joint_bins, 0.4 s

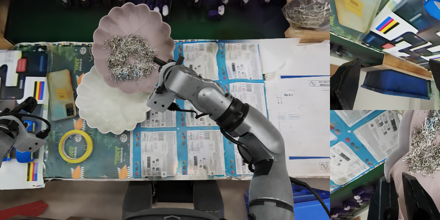R joints -72 -23 45 13 -50 -10 72, 375 19 142, 50 23 -84, 29 87 41, 11. L joints -37 110 -62 2 46 -11 -11, 273 403 114, 59 26 -76, -57 80 -17, 79. Camera 152 0 697, 20 3 -98, 1 -100 -3

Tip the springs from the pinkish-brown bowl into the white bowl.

120 125 140 126 109 121 121 0 128 128 128 128 128 128 128 255
